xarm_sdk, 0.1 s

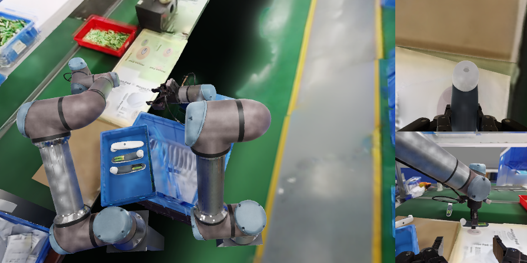R 565 143 291, 26 89 -37, 96 -28 0, 70. L 732 500 44, -1 0 -100, 28 96 0, 33. Camera -127 -50 1181, 49 -2 -87, -5 -100 0
right.set_servo_cartesian([565.3, 143.4, 291.3, 179.9, -68.0, 73.6])
right.set_gripper_position(682)
left.set_servo_cartesian([732.2, 499.9, 44.1, 179.9, -0.5, 163.5])
left.set_gripper_position(320)

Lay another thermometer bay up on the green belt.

right.set_servo_cartesian([565.4, 143.4, 291.3, 180.2, -68.1, 73.2])
right.set_gripper_position(684)
left.set_servo_cartesian([733.8, 500.0, 70.7, 179.8, -0.3, 163.6])
left.set_gripper_position(4)
